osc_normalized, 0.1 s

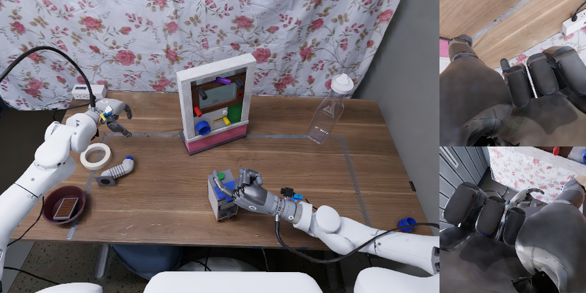R 431 -29 253, 93 37 4, 35 -81 -47, 82, tips -52 -122 234, -49 -220 235, -13 -144 135, 8 -147 132, 29 -154 129. L 620 329 216, 15 1 -99, 97 19 15, 57, tips -66 133 226, -66 202 227, -25 147 126, -5 153 128, 13 161 121. Camera -9 17 968, 59 -1 -81, 1 -100 2

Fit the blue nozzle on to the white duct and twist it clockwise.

[0.000, 0.000, 0.015, 0.053, -0.029, -0.032, -0.79, 0.000, 0.000, 0.000, 0.000, 0.000, 0.000, 0.000, 0.000, 0.000, 0.000, 0.000, 0.000, 0.000, 0.000, 0.000, -0.031, 0.041, -0.073, -0.008, 0.036, 0.063, -0.24, 0.000, 0.000, 0.000, 0.000, 0.000, 0.000, 0.000, 0.000, 0.000, 0.000, 0.000, 0.000, 0.000, 0.000, 0.000]
